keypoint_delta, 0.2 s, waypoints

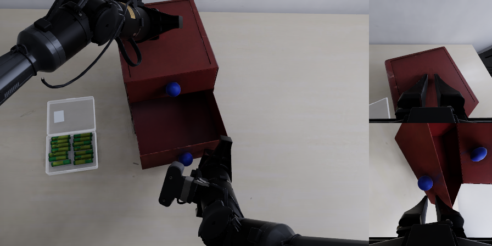R 79 611 234, -2 65 76, 22 -74 63, 16. L -35 491 468, 36 71 61, 93 -31 -19, 16. Camera 722, 5 89 46, 100 -5 0

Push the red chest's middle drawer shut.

R490500543500498502497505497 L502509503493507494501504492
